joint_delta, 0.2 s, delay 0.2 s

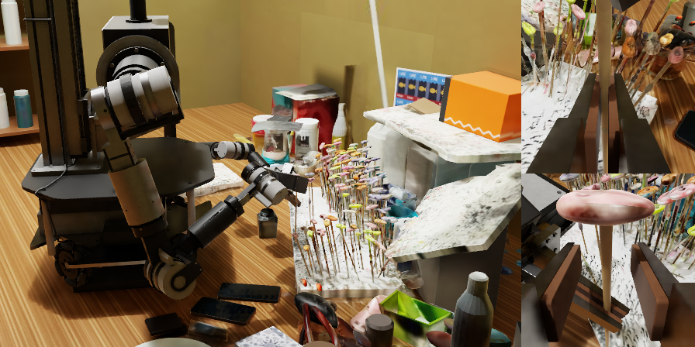R joints 107 -83 -112 -106 42 59 -26, 432 -72 262, 55 72 -43, 79 -61 0, 27. L joints -90 -95 148 -100 -12 32 14, 433 -71 205, 39 -87 -29, -91 -42 1, 3. Camera 86 -1769 930, 13 93 -34, 99 -14 0

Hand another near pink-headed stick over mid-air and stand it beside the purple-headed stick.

R411558516436516428495499 L526530469457501500510497
